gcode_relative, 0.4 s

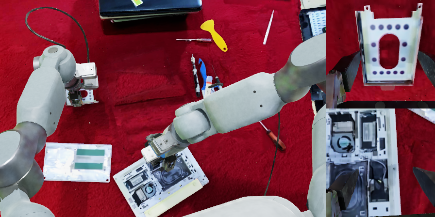R 249 21 63, -10 42 -90, 97 25 0, 76. L 538 186 10, 0 0 -100, -98 19 0, 72. Camera 130 24 1329, 20 -6 -98, -30 -95 0

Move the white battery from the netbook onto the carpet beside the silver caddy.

T1 G91 G1 X-1.5 Y-0.4 Z-32.5 A0.0 B0.0 C0.0 S74.7
T2 G91 G1 X0.2 Y-0.4 Z28.5 A0.0 B0.0 C0.0 S87.7
